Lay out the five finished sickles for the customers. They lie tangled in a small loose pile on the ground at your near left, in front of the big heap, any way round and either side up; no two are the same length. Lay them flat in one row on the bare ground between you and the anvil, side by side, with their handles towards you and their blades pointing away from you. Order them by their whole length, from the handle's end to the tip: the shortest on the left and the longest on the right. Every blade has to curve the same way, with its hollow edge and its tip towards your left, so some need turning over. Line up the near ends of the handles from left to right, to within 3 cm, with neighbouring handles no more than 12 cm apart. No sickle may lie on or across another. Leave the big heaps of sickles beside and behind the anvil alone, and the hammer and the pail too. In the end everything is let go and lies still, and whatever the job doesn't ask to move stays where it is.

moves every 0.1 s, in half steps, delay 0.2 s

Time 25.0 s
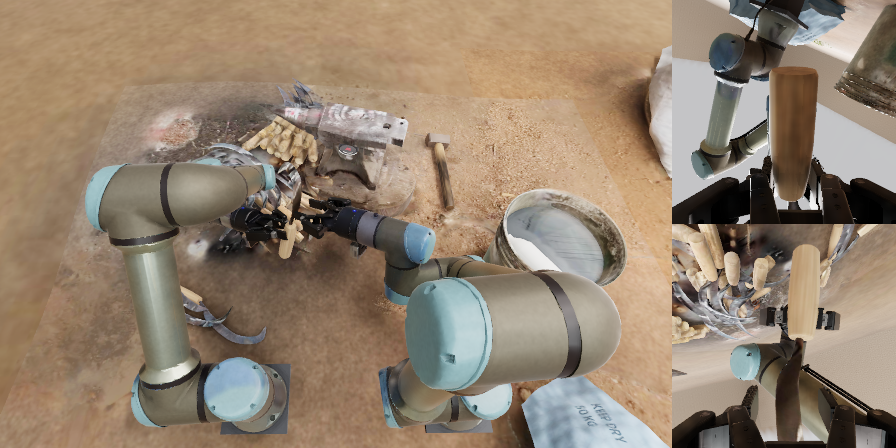C559 R477685372418530549444473422056 L469704366586472457551536579035

R477508514
R485506508
R493502504
R500500500500500500460
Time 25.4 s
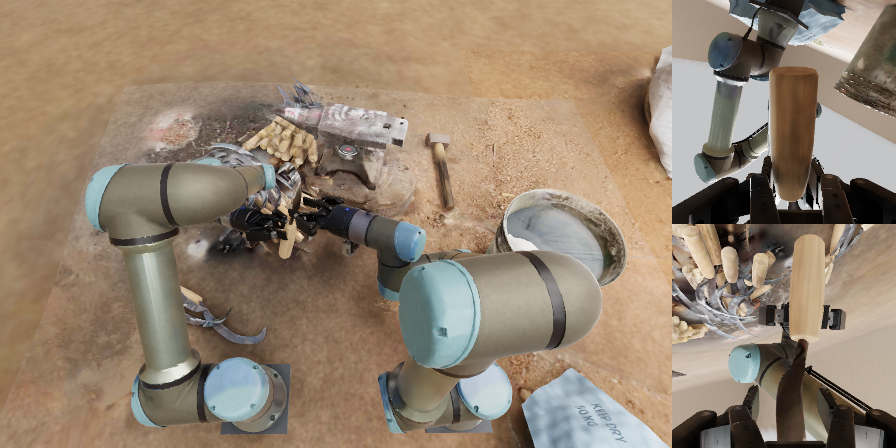C559 R473686375418529549443473422055 L469704366586472457551536579035

R500500500500500500460
R500500500500500500460
R500500500502500501460
R500500500502502501475
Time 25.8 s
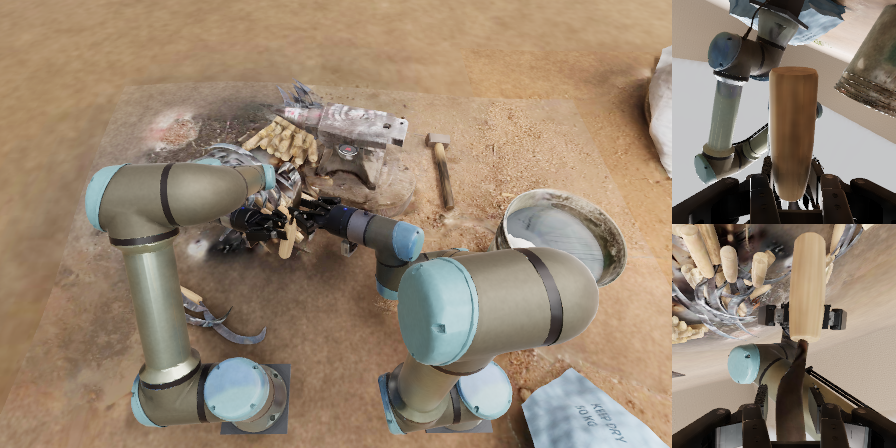C559 R472687375418529549443473422032 L469704366586472457551536579035

R500500500500502500475
R500502500500500500475
hold
hold
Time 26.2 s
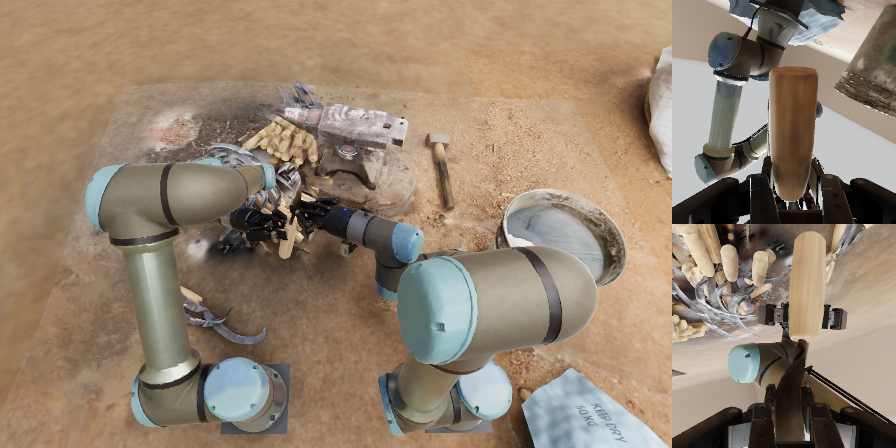C559 R472686375418529550443473423025 L469704366586472457551536579035

hold
hold
L498500499500500500524
L498500499500500500524
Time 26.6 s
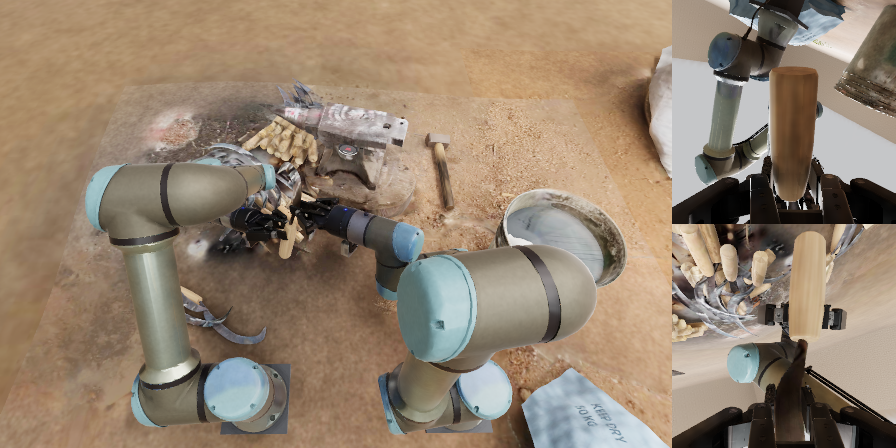C559 R472686375418529549444473422025 L469704366586472457551535579035

L498500499500500500524
L499500502500500500516
hold
hold
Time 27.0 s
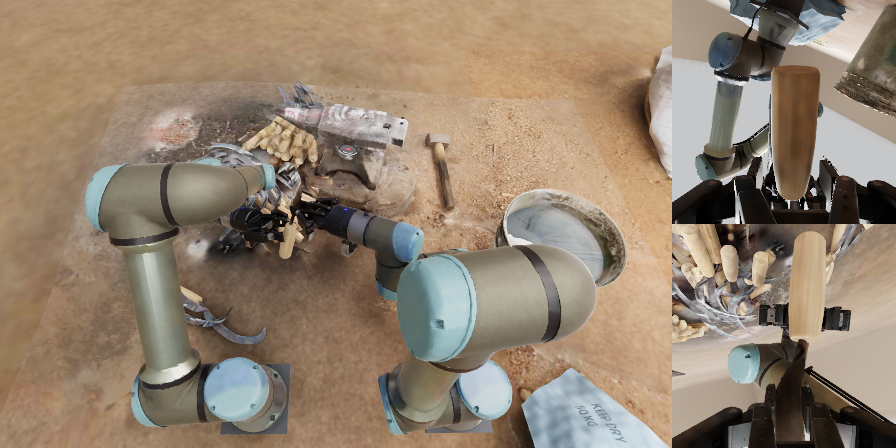C559 R473687375418529550443473422025 L469704365586472457551536578056

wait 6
R505482497 L480482513
R510464493 L459464526
R520442489 L435444540
R522436488 L427436546
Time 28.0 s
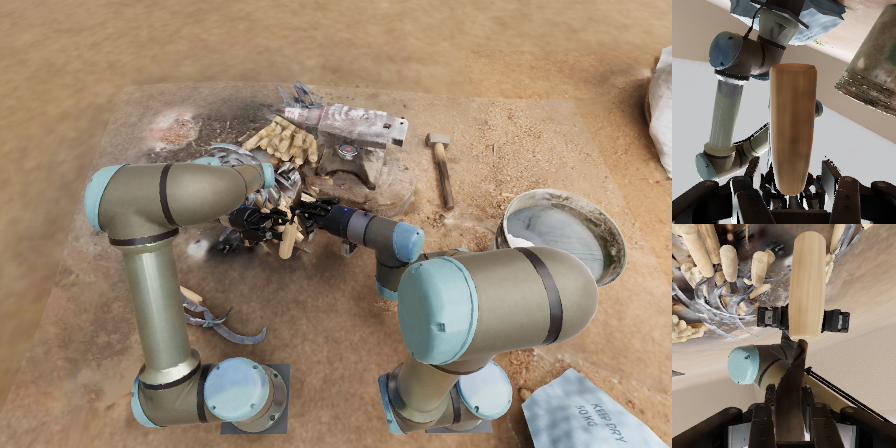C559 R473684374418529549444473422025 L465701368586472457551536578058

R525430486 L419430550
R523430486 L419430550
R517454492 L450456531
R507480498 L480482513
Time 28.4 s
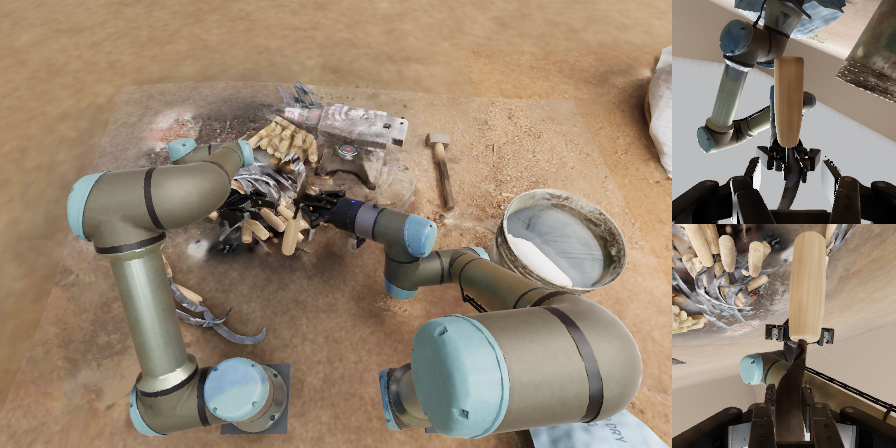C559 R477674372418529549444473422025 L453690376586472457551535578058

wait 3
L501502498502500501500
L497508495504500501500
L491516489510502501500
L484522483515502500500
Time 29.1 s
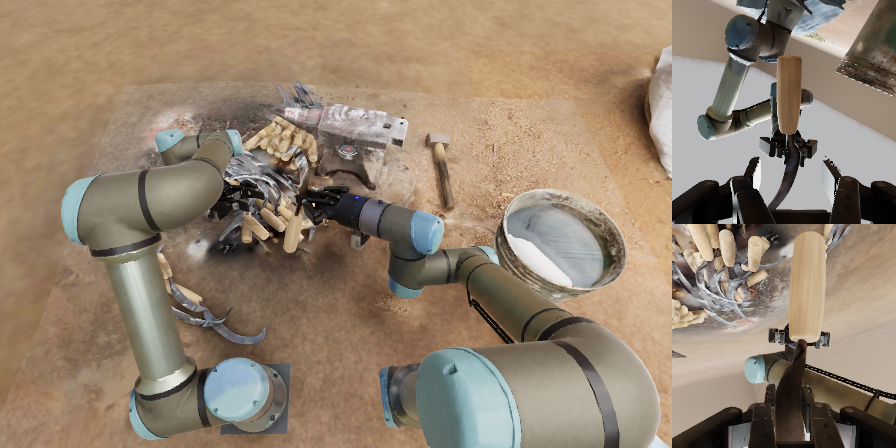C559 R478670371418529549444473422025 L448687378586472457551535579058

L477532477520504502500
L475540472522504502500
L469550468527504501500
L466558467530504502500
